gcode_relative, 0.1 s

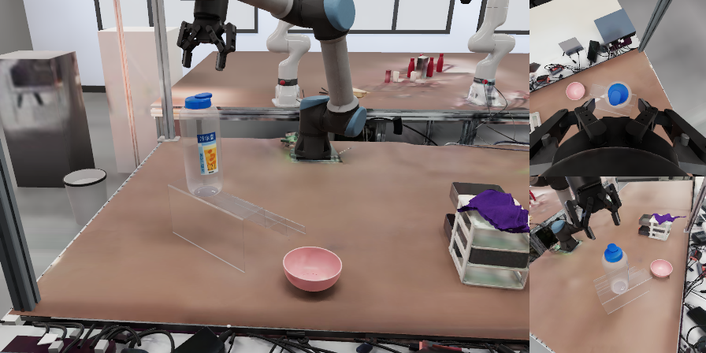R 665 -311 465, 31 -14 -94, -43 -90 -1, 85. Camera 1681 -124 632, -92 -4 -40, -4 100 0

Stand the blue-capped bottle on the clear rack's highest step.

G91 G1 X0.0 Y0.0 Z0.0 A0.0 B0.0 C0.0 S84.7
